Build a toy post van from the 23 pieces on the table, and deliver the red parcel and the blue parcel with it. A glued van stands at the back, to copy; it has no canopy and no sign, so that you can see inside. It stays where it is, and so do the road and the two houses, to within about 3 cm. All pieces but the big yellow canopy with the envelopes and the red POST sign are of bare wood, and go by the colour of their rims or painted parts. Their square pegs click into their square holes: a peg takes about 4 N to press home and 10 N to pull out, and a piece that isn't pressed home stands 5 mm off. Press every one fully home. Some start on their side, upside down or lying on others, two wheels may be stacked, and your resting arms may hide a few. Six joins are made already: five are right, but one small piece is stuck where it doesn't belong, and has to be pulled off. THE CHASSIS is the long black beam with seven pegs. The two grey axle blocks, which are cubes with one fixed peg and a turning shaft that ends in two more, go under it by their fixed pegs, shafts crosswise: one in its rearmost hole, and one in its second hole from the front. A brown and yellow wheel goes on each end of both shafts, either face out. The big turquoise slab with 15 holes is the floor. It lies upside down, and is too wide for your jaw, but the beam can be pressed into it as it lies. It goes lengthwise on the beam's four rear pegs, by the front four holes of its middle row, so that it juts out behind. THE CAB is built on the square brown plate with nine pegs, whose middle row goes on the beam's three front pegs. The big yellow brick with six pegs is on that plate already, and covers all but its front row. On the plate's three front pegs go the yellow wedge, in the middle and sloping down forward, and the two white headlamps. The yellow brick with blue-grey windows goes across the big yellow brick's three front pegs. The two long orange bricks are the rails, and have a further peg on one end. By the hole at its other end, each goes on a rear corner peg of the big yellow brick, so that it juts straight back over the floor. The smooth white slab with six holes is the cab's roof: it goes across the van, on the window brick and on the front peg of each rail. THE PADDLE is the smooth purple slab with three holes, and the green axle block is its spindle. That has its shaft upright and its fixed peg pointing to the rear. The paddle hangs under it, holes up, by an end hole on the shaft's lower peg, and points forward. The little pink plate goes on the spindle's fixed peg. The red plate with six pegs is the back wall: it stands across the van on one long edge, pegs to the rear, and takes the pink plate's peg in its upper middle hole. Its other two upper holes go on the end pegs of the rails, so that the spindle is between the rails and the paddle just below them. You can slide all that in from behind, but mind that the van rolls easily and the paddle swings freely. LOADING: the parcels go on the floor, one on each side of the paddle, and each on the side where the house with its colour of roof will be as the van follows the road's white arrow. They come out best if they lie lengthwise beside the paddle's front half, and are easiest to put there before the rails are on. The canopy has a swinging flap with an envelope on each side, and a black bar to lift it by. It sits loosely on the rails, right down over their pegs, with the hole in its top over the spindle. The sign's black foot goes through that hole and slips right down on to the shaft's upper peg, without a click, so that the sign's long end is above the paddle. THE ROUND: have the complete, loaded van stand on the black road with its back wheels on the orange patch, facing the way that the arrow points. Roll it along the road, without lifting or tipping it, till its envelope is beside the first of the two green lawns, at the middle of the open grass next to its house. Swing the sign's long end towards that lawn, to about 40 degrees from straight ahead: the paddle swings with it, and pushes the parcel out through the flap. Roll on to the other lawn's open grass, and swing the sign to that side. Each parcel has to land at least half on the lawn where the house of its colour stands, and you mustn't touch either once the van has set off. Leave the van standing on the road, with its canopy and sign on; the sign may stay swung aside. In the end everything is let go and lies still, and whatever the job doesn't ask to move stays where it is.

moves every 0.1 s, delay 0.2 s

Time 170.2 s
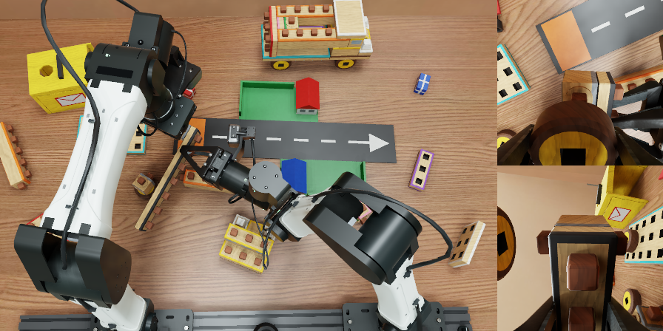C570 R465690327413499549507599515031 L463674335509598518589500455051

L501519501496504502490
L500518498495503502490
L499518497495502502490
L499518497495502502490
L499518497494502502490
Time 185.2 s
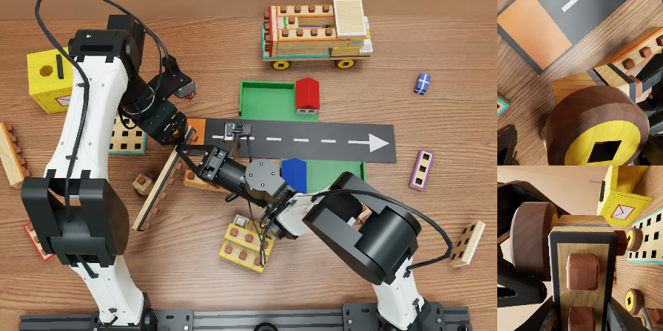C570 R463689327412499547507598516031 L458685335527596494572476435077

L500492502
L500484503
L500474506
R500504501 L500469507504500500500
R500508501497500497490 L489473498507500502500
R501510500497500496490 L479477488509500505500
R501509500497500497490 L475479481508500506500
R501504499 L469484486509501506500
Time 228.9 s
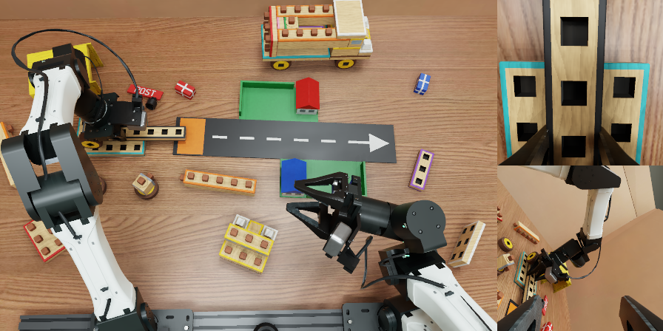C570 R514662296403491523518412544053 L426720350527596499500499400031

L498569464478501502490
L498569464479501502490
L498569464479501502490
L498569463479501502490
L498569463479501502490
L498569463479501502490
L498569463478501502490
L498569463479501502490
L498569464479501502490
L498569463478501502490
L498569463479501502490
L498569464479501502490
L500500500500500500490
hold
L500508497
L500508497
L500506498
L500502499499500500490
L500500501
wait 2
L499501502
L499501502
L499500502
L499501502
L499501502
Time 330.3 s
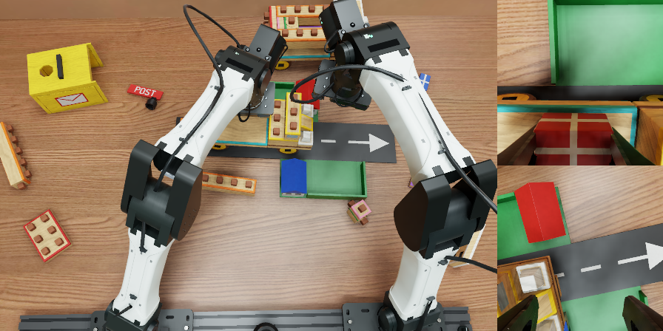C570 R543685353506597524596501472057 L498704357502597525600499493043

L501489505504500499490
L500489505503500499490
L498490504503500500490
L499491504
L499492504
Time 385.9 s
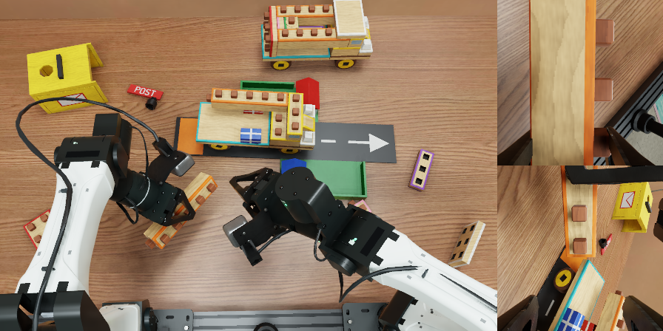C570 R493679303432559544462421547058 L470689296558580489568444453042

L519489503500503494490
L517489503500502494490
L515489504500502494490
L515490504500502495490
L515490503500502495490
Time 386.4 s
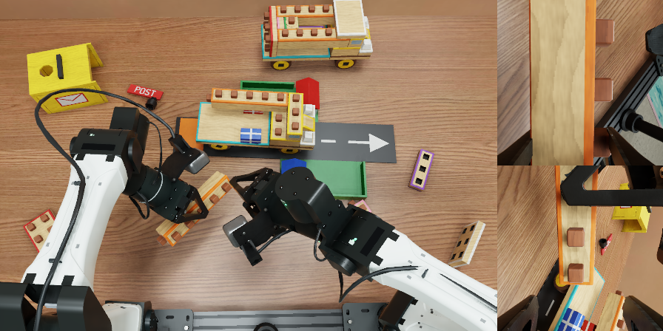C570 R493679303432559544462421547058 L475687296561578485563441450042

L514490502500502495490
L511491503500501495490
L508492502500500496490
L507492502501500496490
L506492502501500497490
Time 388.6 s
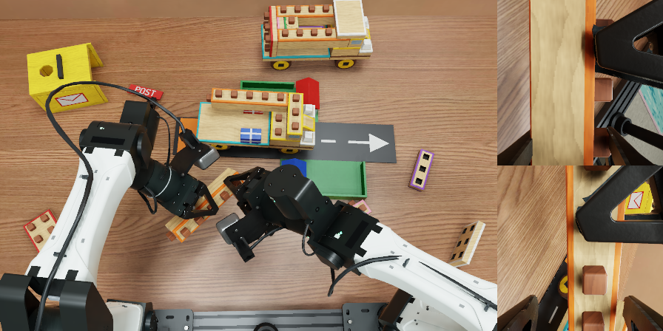C570 R489685305433561543460422549058 L480684297564575483559438448042

R492496505
R490495505502500502500
R489496506
R490493505502500502500
R492491505502500503500
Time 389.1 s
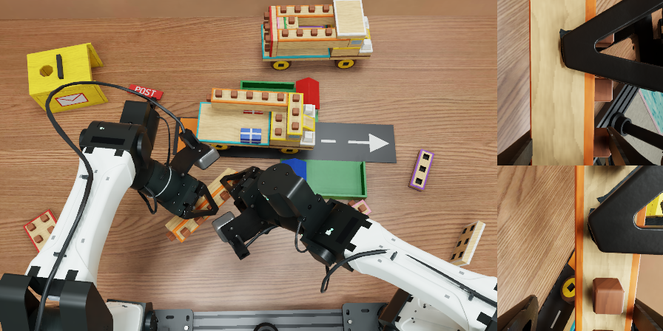C570 R488687306434562542459423549058 L480684297564575483559438448042

R493489504502500503500
R494489504502500503500
R494489504502500503500
R494489503502500503500
R494489503502500503500
R496491502
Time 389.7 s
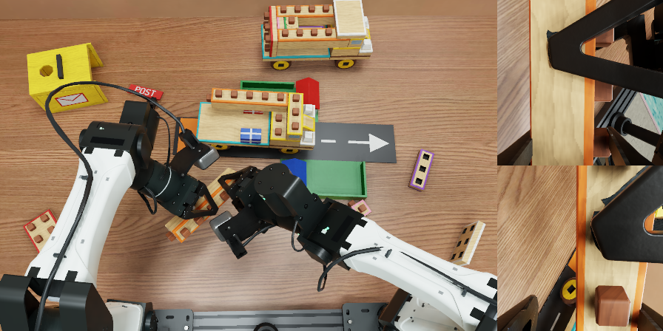C570 R487687306434561543460422549058 L479684297564575483559438448042

R498494501
R499498501
hold
hold
hold
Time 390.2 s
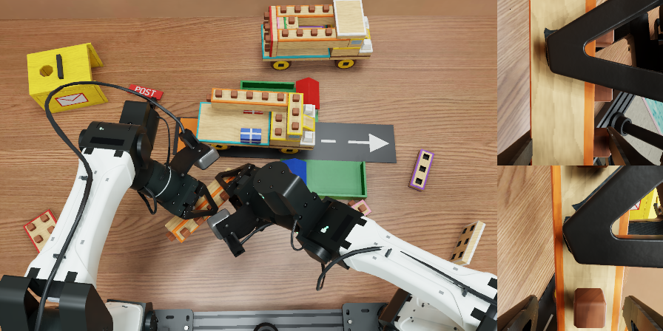C570 R486685307432559543461421547058 L479684297564575483559438448042

hold
R500500500500500500460
R500500500500500500460
R500500500500500500481
R501501499500500499487
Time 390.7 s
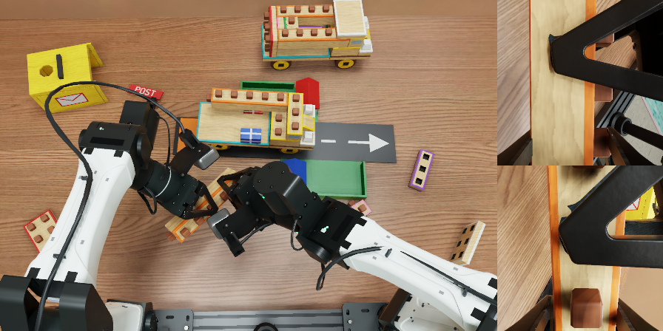C570 R486685307432559544461421547031 L479684297564575483559438448042

R501501499500500499487
R501501499500500499487
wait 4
L500501501499500500523
L500501500499500500523
L500501500499500500516
R499498501
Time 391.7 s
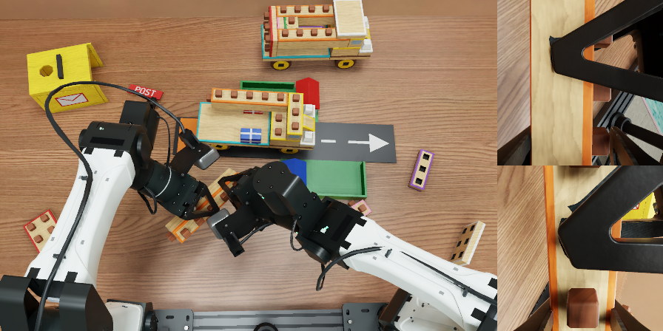C570 R486686307433560544460421548031 L480684297564575483559438448064

R499498501 L499502500
R499498501 L499502500
L498500502
L497498503
L494493503
L491491503
L482482506
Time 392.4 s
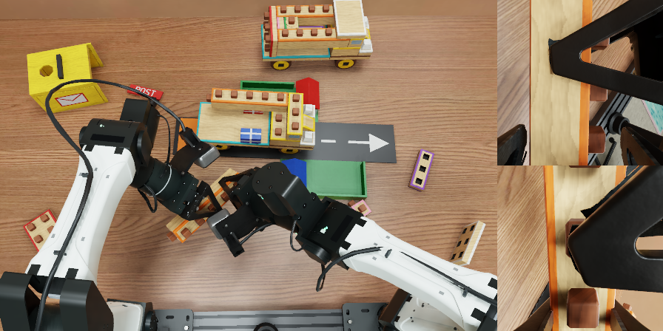C570 R486686307434560544460421548031 L480683297564574482558437449065

L475476508
L480483508504501501500
L476492510505496502500
L469497509502490503500
R504499508494504498490 L461502512501485503500
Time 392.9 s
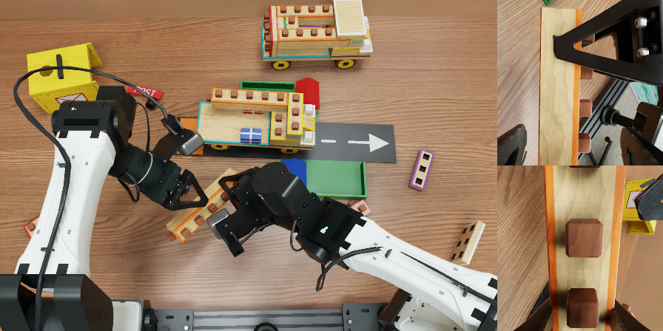C570 R486685307433560544461421547031 L473674300566573484558436450065

R509498515489509496490 L461505513501484503500
R512496523485514495490 L474506507500490503500
R514495527483517495490 L486506502500495503500
R515494528483517495490 L494505499
R515493529483518495490 L495505499
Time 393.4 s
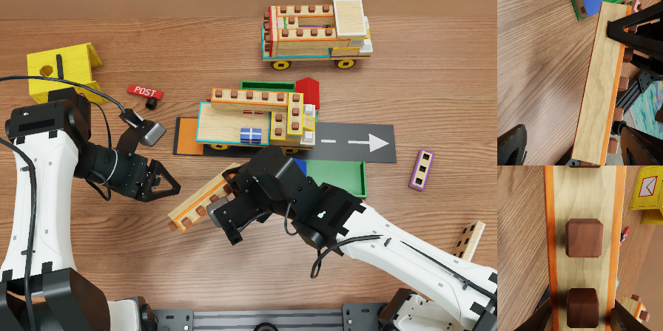C570 R489684312443571541460431561031 L462674304567574496567437461065

R515493529483518495490 L496505499
R514493529483518495490 L496505499
R515495528482518495490 L496505498
R515496528482518495490 L497504497
R515498527483518495490 L498503497
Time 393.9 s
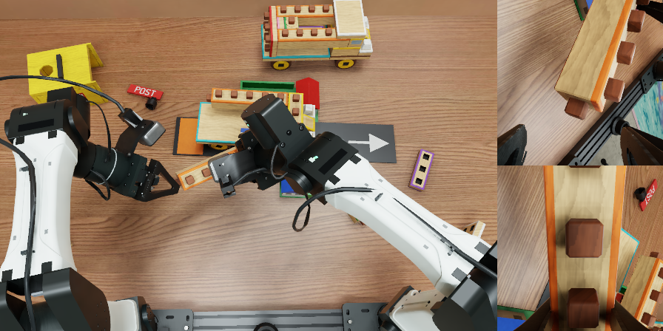C570 R495680324460585534469452582031 L461675304566575497568438460065

R515499525483518495490 L500502498
R515502523483518494490
R514504521483517494490
R509506514488513497490
R509508512489512497490
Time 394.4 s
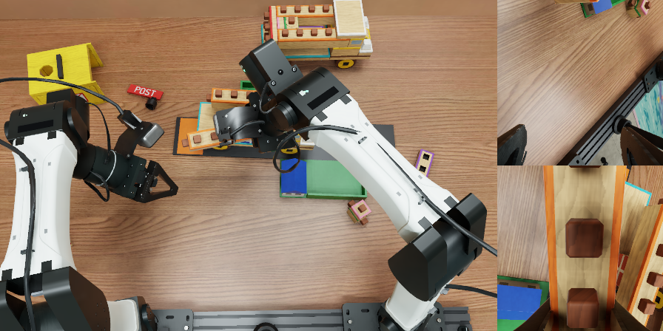C570 R502679334476595520484475596031 L461676304566575496569438461065

R510509507488512496490
R509509509488512496490
R507510506491509497490
R506510503492508497490
R507510501492508497490
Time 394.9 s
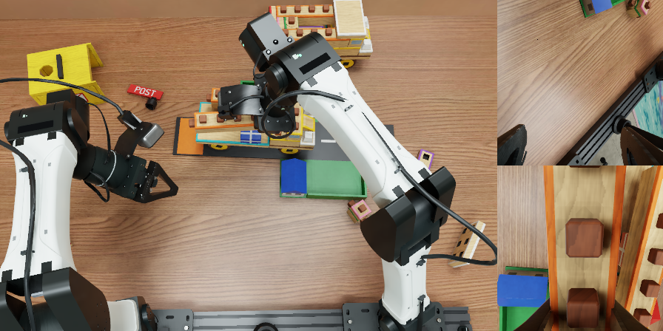C570 R504680339482598512495487599031 L461675304566575496569438461065

R508511502491509497490
R509513502490509496490
R509514502490509496490
R506511501492507497490
R505508499495505498490
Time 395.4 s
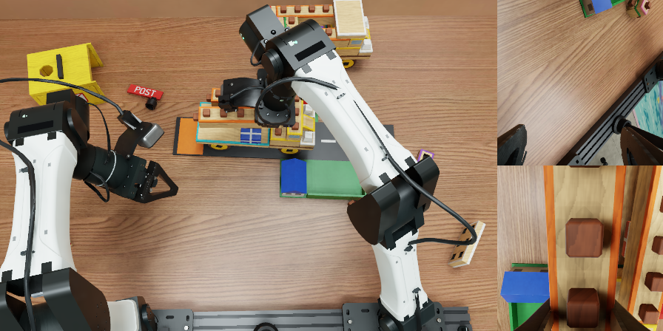C570 R506682341487599504502496600031 L461675304566575496569438461065

R504506498496504499490
R504505497496503499490
R504505497496503499490
R504505497496502499490
R503506498497502499490
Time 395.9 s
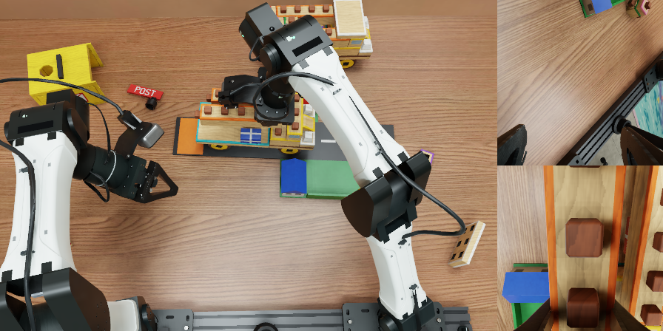C570 R506683341487599503505497600031 L461675304566575496569438461065

R502505498
R501503498
R502503497
R501503498
R501503498
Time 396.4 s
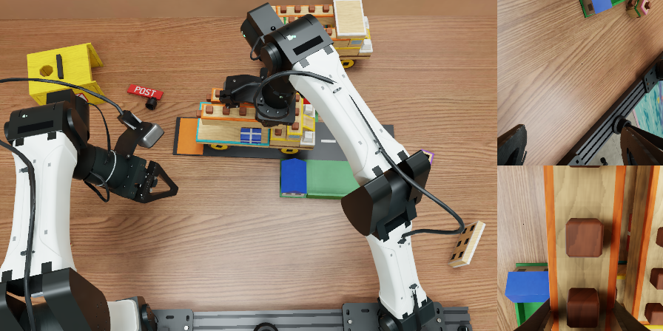C570 R507683341487599502507499600031 L461675304566575496569438461065

R501502498
R501502498
hold
hold
hold
hold
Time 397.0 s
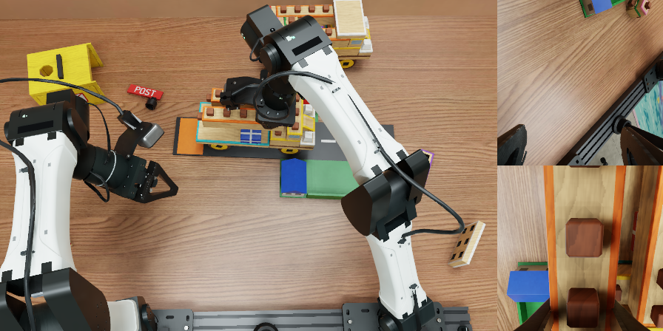C570 R507685340488599500507501600031 L461675304566575496569438461065

hold
R500502500
R500505500
R500506501
R499503503
R499498502503500502490
R500496502504500502490
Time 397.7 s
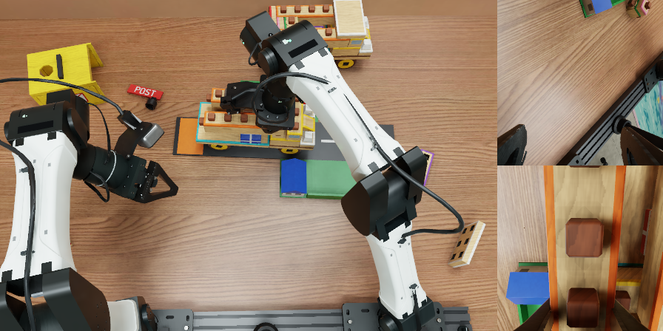C570 R508690340490599497507504600031 L461675304566575496569438461065

R501494503504500502490
R502490502504500503490
R503491502504500502490
R504492503504500502490
R503492503504500502490
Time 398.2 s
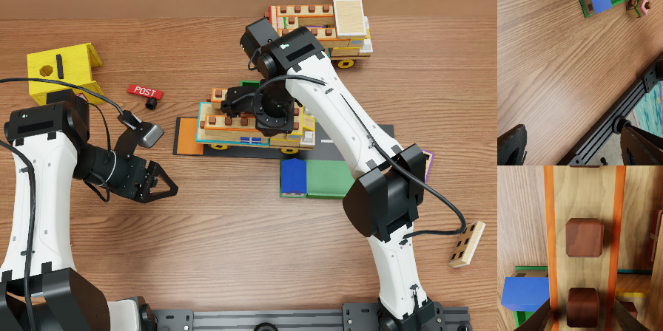C570 R508692340489599497507504600031 L461675304566575496569438461065

R503492503504500501490
R502492503503500501490
R502492502503499501490
R502492503503499501490
R502492503503500501490
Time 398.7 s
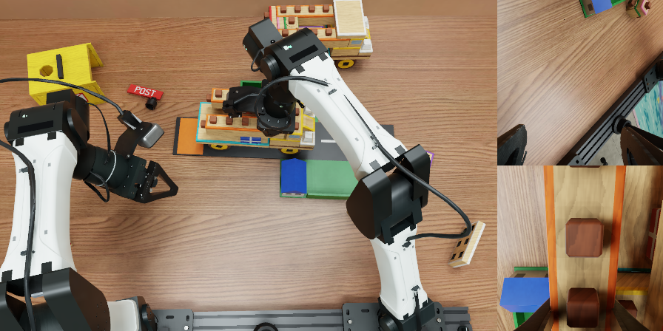C570 R508692340488599498508503600031 L461675304566575497569438461065

R502492502503499501490
R501493502503499500490
R500493501503499500490
R499494502
R499495501
R499497500
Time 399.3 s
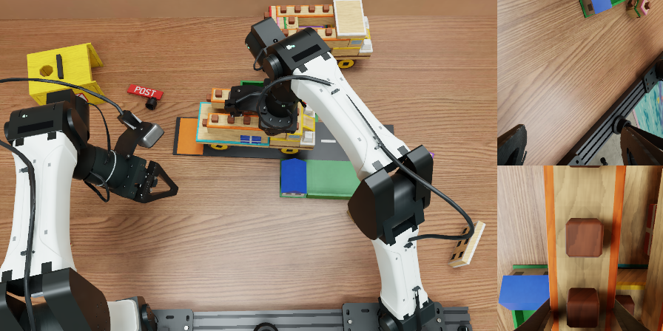C570 R509691340488599499508502600031 L461675304566575497569438461065

hold
hold
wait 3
R501501499
R501502499
R501503498
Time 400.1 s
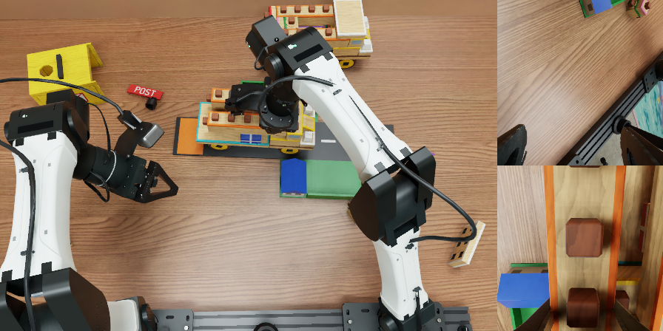C570 R509691341488599501508500600031 L461675304566575497569438461065

R501504498
R501504499
R501504499
R500504499
R500505498
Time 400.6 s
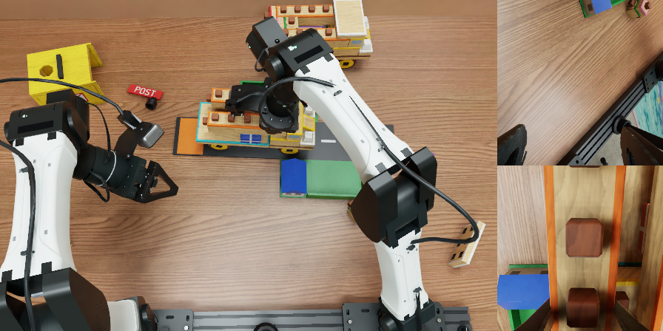C570 R509691341488599501508500600031 L461675304566575497569438461065

R501505498
R501506498
R501505498
R502506498498500499490
R502507497497500499490
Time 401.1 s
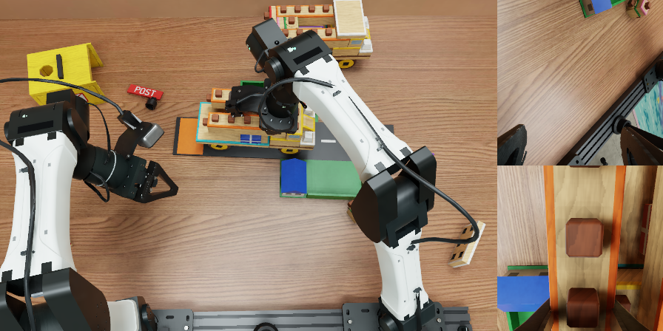C570 R509692341488599501508500600031 L461675304566575497569438461065

R502507497
R501507497
R501507497
R501507497
R501507497
R501507497
R501507497
R501506497
R501506497
R500506498
R500506498
R500506498
R500505499
R499503500
R499502501
R499502501
